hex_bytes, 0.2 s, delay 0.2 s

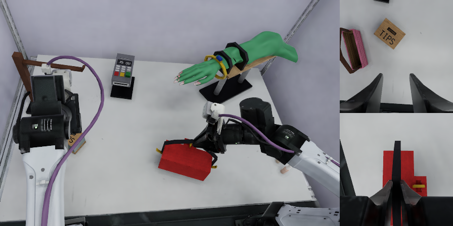R 200 629 364, -83 52 19, 22 -1 98, 12. L -175 606 372, -13 71 69, 98 -1 19, 40. Camera 859, 15 80 58, 98 -18 0

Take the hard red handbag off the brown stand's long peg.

7B57FC7E68208097E5FFF8008008008008008008A5
